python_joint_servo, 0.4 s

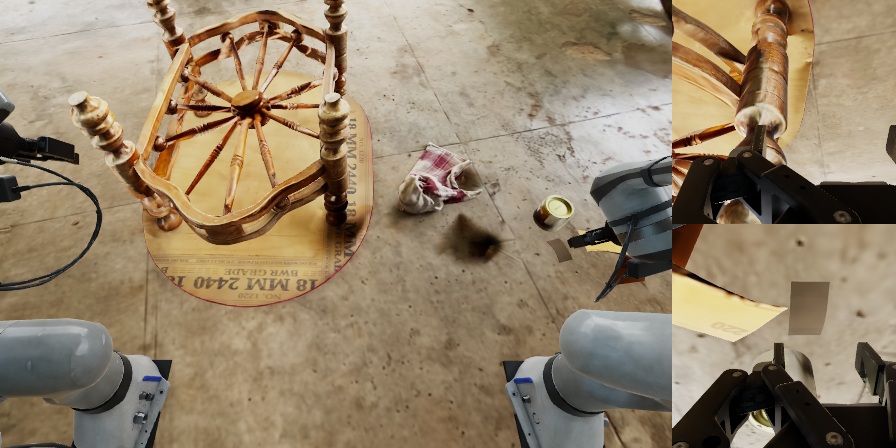R joints -16 -14 -5 -171 48 167 -82, 332 -614 94, 30 8 -95, -27 96 0, 55. L joints 2 -63 9 -161 4 126 7, 348 533 381, 46 0 -89, -2 100 -1, 88. Camera -108 -8 906, 51 1 -86, 1 -100 -1
right.servo_j([-0.276, -0.250, -0.084, -2.981, 0.838, 2.922, -1.423])
right.gripper.move(0.055)
left.servo_j([0.042, -1.097, 0.152, -2.811, 0.077, 2.196, 0.114])
left.gripper.move(0.088)

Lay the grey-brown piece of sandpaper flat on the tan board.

right.servo_j([-0.537, -0.180, 0.190, -2.897, 0.327, 2.806, -0.907])
right.gripper.move(0.056)
